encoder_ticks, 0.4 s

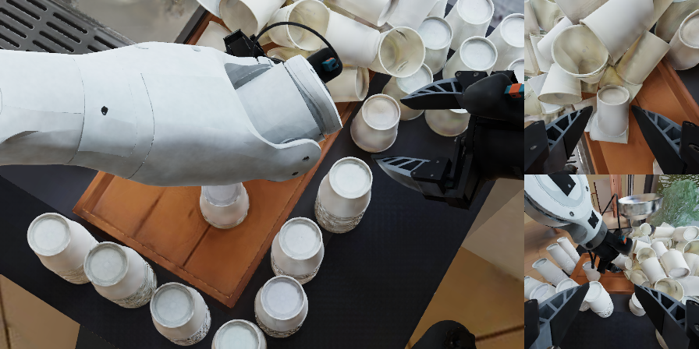R joints -29 -31 17 -98 57 24 42, 429 -60 188, 12 81 -57, 96 -25 -15, 70. L joints -4 -67 35 -92 -112 41 44, 500 97 73, 47 11 -88, -65 -63 -43, 61. Camera 143 28 959, 27 5 -96, 19 -98 0
1721,1700,2236,932,2697,2324,2529,70,2002,1286,2446,1001,771,2518,2549,61

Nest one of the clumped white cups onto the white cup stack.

1721,1700,2236,932,2697,2324,2529,71,2005,1271,2462,1021,776,2504,2530,62
